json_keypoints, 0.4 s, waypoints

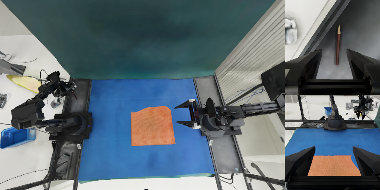R -5 -180 271, -2 100 -7, 100 2 0, 69. L 246 556 58, 18 13 -97, 59 -81 0, 43. Camera -176 3 944, 40 0 -92, -3 -100 -2
{"right": {"points": [-2.7, -300.1, 278.7, -49.0, -181.0, 270.9, 39.8, -179.7, 270.7]}, "left": {"points": [224.0, 539.6, 175.1, 264.5, 530.4, 58.2, 227.4, 581.3, 58.3]}}

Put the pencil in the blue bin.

{"left": {"points": [223.4, 536.2, 174.4, 259.6, 537.3, 58.2, 236.1, 570.3, 58.3]}}
